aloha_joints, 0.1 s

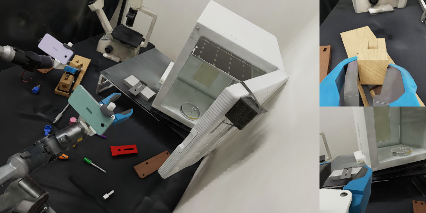R joints 4 42 -22 28 -20 117, 362 -292 297, 99 -16 3, -16 -98 -12, 61. L joints -23 111 -70 90 26 33, 576 147 67, 88 6 -47, 7 -100 -1, 44. Camera -174 -509 867, 74 13 -66, 47 -80 37
[-0.396, 1.929, -1.218, 1.578, 0.448, 0.568, 0.30, 0.076, 0.733, -0.381, 0.489, -0.346, 2.041, 0.41]

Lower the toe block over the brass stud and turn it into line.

[-0.465, 1.981, -1.309, 1.423, 0.601, 0.626, 0.21, 0.076, 0.733, -0.381, 0.489, -0.346, 2.041, 0.41]
